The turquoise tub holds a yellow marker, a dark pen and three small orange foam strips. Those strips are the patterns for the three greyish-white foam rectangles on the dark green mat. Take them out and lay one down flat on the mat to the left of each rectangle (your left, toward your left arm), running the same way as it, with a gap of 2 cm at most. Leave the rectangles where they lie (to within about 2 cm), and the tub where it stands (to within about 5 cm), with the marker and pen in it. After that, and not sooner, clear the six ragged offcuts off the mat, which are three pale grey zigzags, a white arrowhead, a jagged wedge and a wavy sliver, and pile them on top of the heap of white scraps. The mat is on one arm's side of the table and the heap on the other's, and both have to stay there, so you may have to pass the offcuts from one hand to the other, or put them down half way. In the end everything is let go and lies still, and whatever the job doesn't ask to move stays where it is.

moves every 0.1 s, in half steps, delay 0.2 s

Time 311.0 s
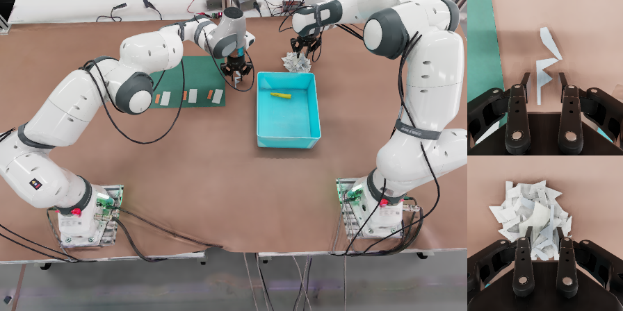C564 R574750499501600499600499502034e605626399 L499758472504600503600496503036e415660386

R410436469 L432402492486502502500
R370440449 L393390488487502504500
R346448436 L363388483491502503500
R337462431 L344398474496502501500
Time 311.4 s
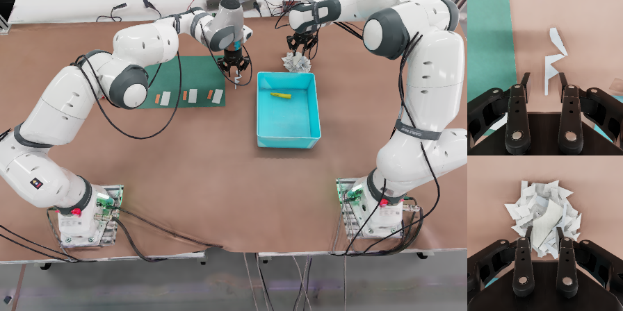C564 R566746498499600499600501503034e603625398 L494749473503600501600497504036e412652386

R339474431 L333410462
R345484437 L329420458
R349490441 L330428456499502499500
R350500449 L343436461
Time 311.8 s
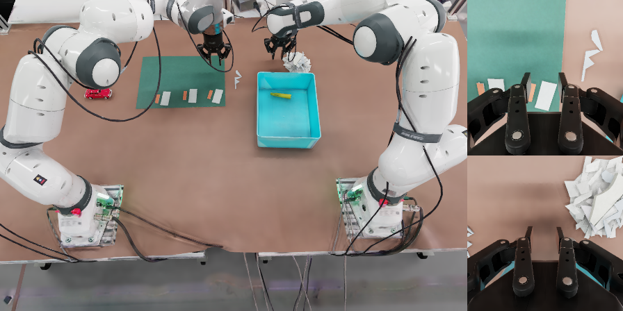C564 R540741488499600498600502504034e595624394 L473733473499600499600501503036e401631384

R347512454504502496500 L357442467
R357526461504502496500 L383452475503500494500
R368536470506502495500 L404460483503500494500
R399548483504502493500 L435472489504500493500
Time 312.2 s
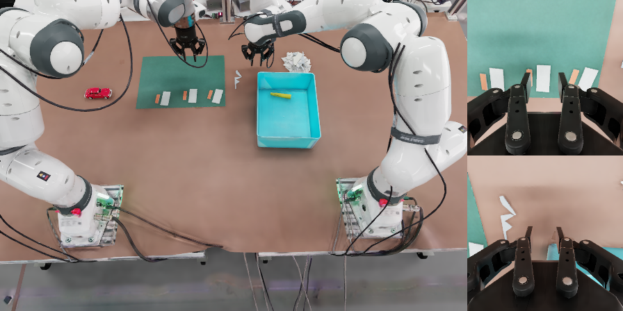C564 R516740477498600498600502504034e586626391 L448722469497600498600503503036e388613376

R422556493504502493500 L458480496503500492500
R454552507506502495500 L480490502503500492500
R480546516507502493500 L496494507503500492500
R494528520507502493500 L504498513503500492500
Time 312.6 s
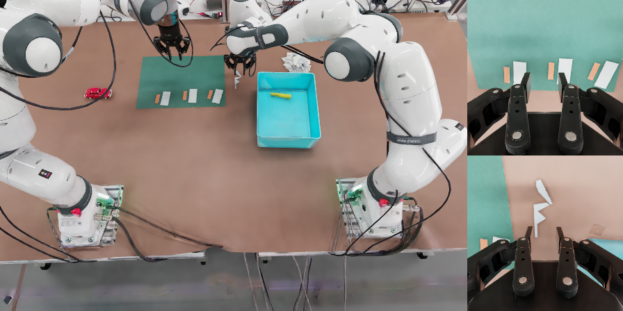C564 R500746470498600496600502504034e578634391 L436718465496600498600504503036e383606370

R499510520509502495500 L508498514503500492500
R499500520509502495500 L509498516503500492500
R501494518509502495500 L509496516503500492500
R502496517509502495500 L505496514502500493500
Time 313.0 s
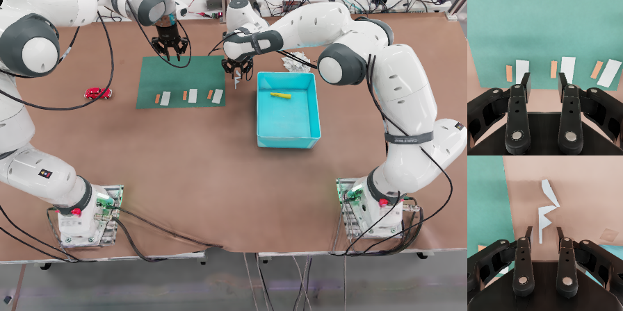C564 R498752470498600496600502503034e576639392 L435718465497600498600503503036e382605369

R504498516509502495500 L503498509
R502500511506502495500 L503498506
R501500507504500496500 L504500502
R498502504 L506500500
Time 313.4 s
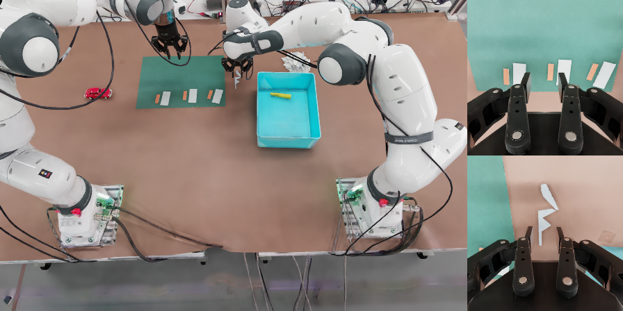C564 R498751472499600498600501503034e576639392 L436717467500600499600500503036e382605369

L506500500
hold
hold
hold
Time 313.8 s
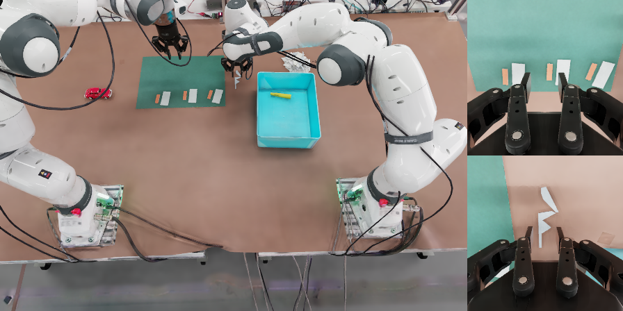C564 R498751472500600499600500503034e575640392 L436717466500600499600500502036e382605369

hold
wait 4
R502514496500500500507
R500528494500502500507
R500540494500502500506
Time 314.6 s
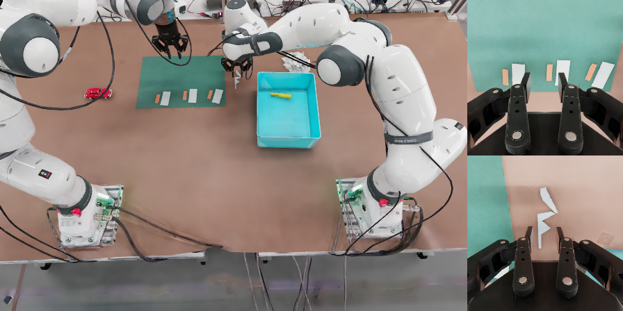C564 R498751473501600499600499503034e575640392 L436717467500600500600500502036e382605369

R499548496
R497544500503504503500
R496534504
R494520505
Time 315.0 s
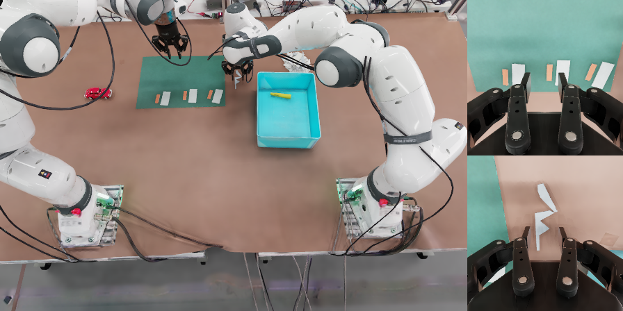C564 R499756471502600498600498502041e574642392 L436717467500600500600500502036e382605369

R496510504
R496502504
R496500504
R496500504
